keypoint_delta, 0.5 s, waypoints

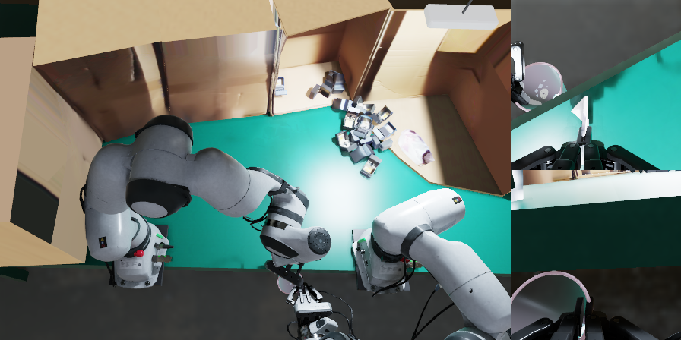R 183 1393 198, -9 36 93, 99 10 6, 7. L 105 1262 260, -20 98 9, -87 -22 45, 3. Camera 1284, 1 91 42, 100 -1 0

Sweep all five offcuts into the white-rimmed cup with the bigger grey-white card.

R499501500509499502496498501 L506502490511502509500500508
